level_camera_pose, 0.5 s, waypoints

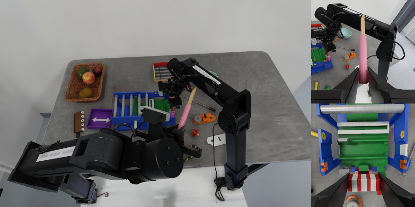R 63 722 508, -24 97 0, -3 -1 100, 48. L 57 427 212, 56 48 68, 83 -32 -46, 13. Camera 865, -1 82 57, 100 1 0
R516680377476597500497499600048 L514607303556548568583468454013

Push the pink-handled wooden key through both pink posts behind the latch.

R516680377476597500497499600003 L525621305547552571588467466000
